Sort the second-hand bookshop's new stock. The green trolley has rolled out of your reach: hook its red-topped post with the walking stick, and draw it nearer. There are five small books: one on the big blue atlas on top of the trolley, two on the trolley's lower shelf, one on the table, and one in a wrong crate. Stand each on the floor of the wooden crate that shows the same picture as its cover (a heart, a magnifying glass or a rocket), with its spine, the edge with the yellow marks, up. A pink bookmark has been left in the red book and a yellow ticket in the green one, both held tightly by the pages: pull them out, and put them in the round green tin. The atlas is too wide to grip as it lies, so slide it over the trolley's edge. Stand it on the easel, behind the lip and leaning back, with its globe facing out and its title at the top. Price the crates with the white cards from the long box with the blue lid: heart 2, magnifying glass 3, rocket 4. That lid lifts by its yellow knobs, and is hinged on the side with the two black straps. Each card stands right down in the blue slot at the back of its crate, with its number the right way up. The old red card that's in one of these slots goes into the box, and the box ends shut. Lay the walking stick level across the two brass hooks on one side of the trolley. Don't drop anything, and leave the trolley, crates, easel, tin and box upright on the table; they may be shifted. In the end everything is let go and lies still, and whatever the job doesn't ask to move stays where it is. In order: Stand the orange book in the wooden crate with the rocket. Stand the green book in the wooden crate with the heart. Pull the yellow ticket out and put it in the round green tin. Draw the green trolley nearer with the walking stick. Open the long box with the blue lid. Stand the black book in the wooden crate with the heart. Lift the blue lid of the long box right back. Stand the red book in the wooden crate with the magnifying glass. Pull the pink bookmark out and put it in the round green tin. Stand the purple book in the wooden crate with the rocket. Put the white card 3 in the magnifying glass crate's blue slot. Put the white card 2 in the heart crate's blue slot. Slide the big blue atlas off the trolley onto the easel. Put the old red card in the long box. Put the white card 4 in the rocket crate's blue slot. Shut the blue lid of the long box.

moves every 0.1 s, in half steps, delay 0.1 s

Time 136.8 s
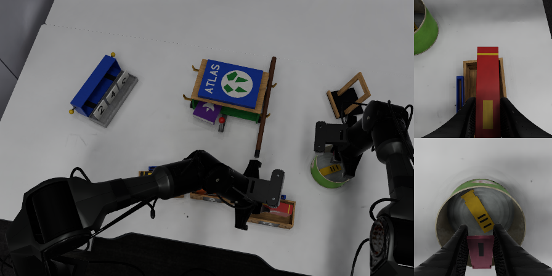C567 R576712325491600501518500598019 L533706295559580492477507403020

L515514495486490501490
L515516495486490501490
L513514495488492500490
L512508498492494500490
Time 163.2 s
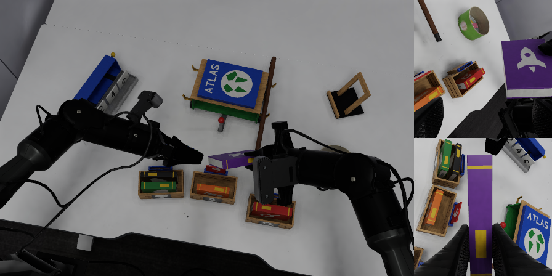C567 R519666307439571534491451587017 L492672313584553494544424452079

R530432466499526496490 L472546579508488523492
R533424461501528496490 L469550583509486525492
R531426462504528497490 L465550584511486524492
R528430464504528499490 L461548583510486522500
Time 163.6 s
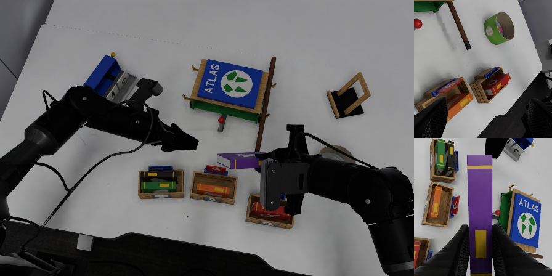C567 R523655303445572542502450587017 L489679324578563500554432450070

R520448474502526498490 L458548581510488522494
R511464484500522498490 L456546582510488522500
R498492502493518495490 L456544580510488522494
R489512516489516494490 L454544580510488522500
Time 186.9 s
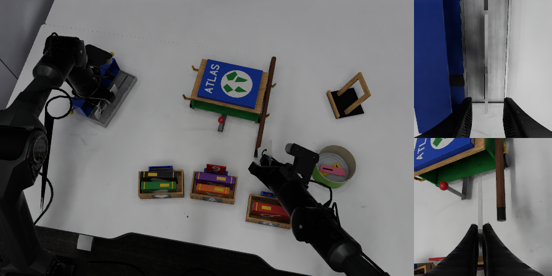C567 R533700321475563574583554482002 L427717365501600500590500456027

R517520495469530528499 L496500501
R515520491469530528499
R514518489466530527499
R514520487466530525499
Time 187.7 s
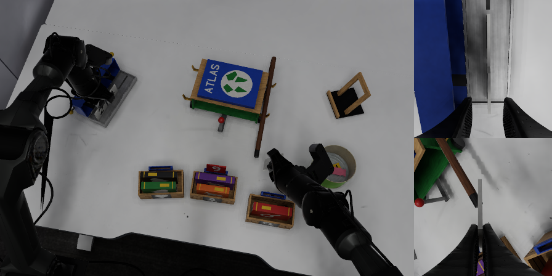C567 R537704317476578558548562437002 L426717365500600500589500455027

R510518480468528522499
R508518476466530525499
R505516475464530525499
R503516473464532525499
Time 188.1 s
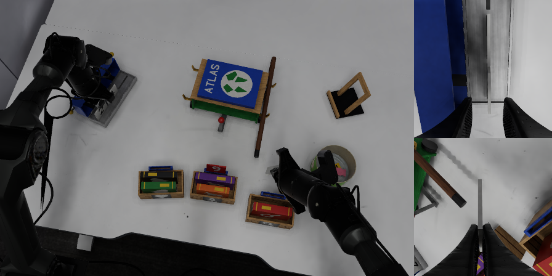C567 R539706314475583549528555421002 L426717365500600500589500455027

R503514471464532523499
R500514469464532523499
R500512469463530521499
R500510478472520515499
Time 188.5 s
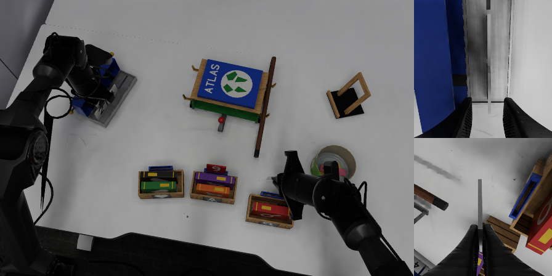C567 R540708310471588538506541409002 L426717365500600500589500455027

R498508480476516513499
R498508480478516512499
R498508480476518513499
R497508482479514510499
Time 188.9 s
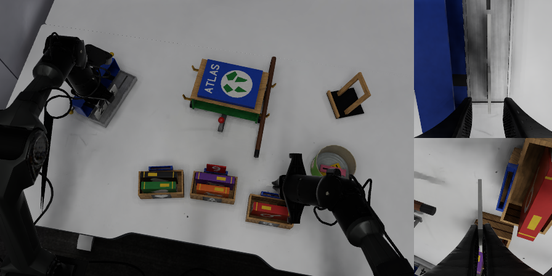C567 R540708307469590532495532405002 L426717365500600500589500455027

R497506482479514510499
R496506480479514510499
R497506484483510509499
R498506490487506507499
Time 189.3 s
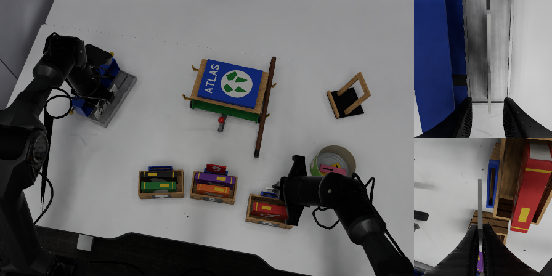C567 R539708305467591526484522404002 L426717365500600500589500455027

R499504494493502503499
R499504496494500503499
R499504496
R499504496
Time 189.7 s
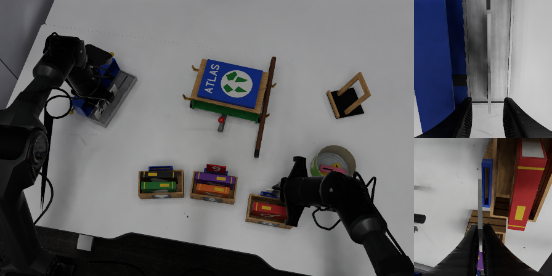C567 R539709304466591524482519404002 L426717365500600500589500455027

R499502496
R500502498
hold
hold
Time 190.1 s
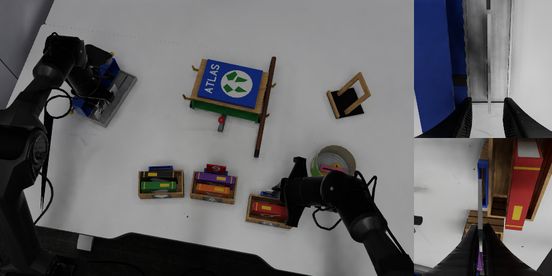C567 R539709304465591523482517403002 L426717365500600500589500455027

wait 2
R498504500 L500506500
R498510502500502498499 L500510502500500500500
R498514502 L501520504
R498516500 L501528504502498500500
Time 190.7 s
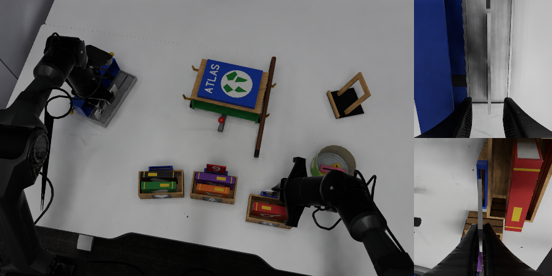C567 R539710304465591522482516403002 L426718365500600500589500455027

R500512500 L501536506
R500508500 L501540508
R499508496 L502538512506500499500
R499508496 L502532512508500499500
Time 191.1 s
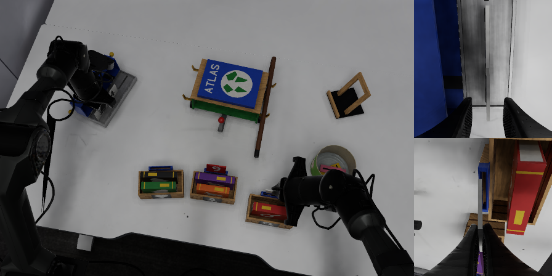C567 R539710304465591522481516403002 L426722364499600497589499455027

R499508496 L502520512508500499500
R499508496 L502512510508498499500
R499506496 L502508510506498499500
L502508510506498499500
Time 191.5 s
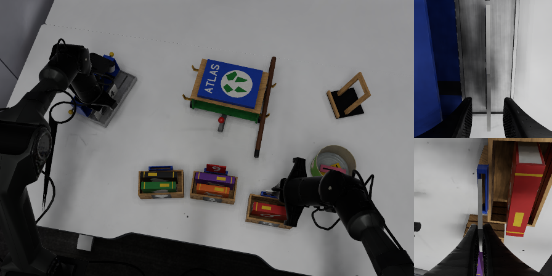C567 R539711304466591522481516403002 L426725364499600498589499455027

L502506510506500499500
L502506510506500499500
L501506508506500499473
L501504506504500499473
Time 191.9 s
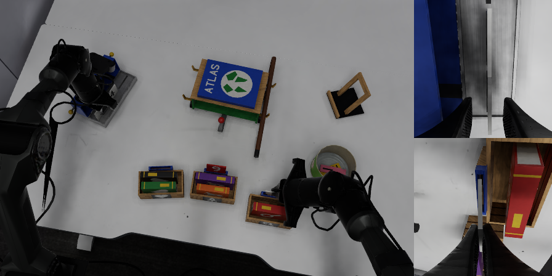C567 R539711304466591522481517403002 L426725365500600499589500455019

L501502504502500500488
hold
hold
hold
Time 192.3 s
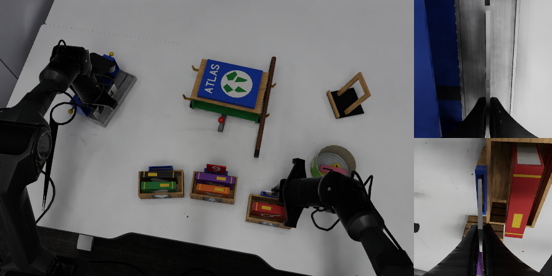C567 R539711304466591522481517403002 L426726365500600500589500455002

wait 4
L500494500
L500488500
L500478500
L500472500
L500466498
L500464500
L500462500
L500460500
L500460500
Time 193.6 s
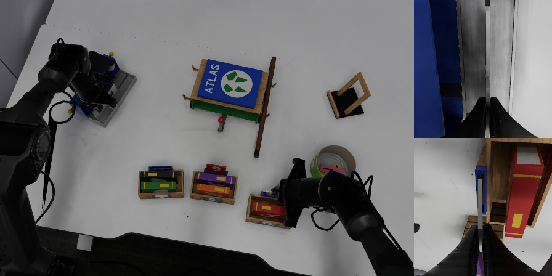C567 R539711304466591522481517403002 L426724365500600500589500455002

L500460500
L500466500
L500472498
L500476498
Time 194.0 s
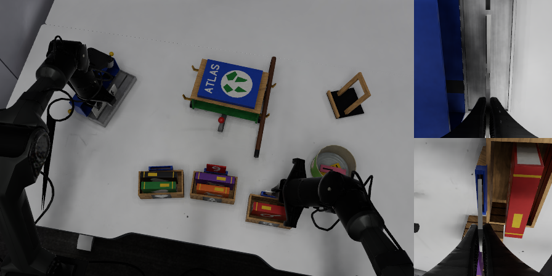C567 R539711304466591522481517403002 L426721365500600501589501455002

L500478498
L500478498
L500482498
L500490498
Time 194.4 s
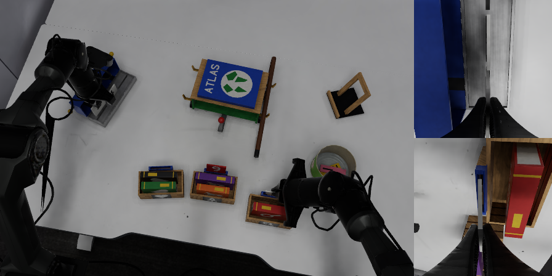C567 R539711304466591522481517403002 L426719365500600501589501455002

hold
hold
hold
R499504504504498499499
R498508509506498499499
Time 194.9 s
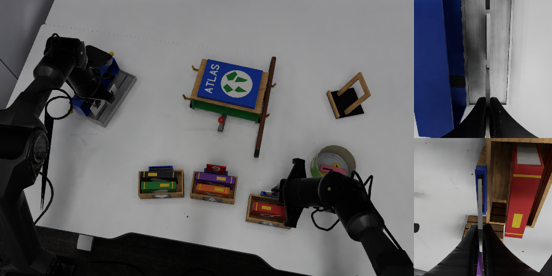C567 R539712304466591522481517403002 L426718365500600501589501455002

R497510505
R498510500502500500499
R496512491496498501499
R495512483492496501499
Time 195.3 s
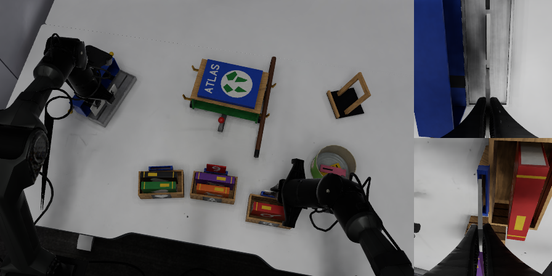C567 R539712304466591524481519404002 L426718365500600501589501455002

R494512479482496503499
R492512477473494507499
R487508486471492509499
R484498501478490512499
